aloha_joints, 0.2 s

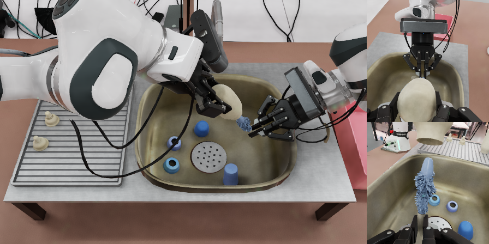R joints 32 6 -11 -133 72 118 -139, 419 -164 216, -19 81 -55, 95 30 12, 12. L joints -18 5 -38 -115 -28 154 45, 396 -66 377, 14 -64 -75, -98 -22 0, 54. Camera -1 7 873, 56 1 -83, 2 -100 0
[-0.308, 0.089, -0.665, -2.007, -0.493, 2.681, 0.779, 0.61, 0.557, 0.106, -0.194, -2.317, 1.260, 2.060, -2.433, 0.14]

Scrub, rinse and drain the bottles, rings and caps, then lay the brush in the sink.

[-0.308, 0.089, -0.665, -2.007, -0.493, 2.681, 0.779, 0.17, 0.558, 0.098, -0.194, -2.321, 1.260, 2.062, -2.431, 0.00]
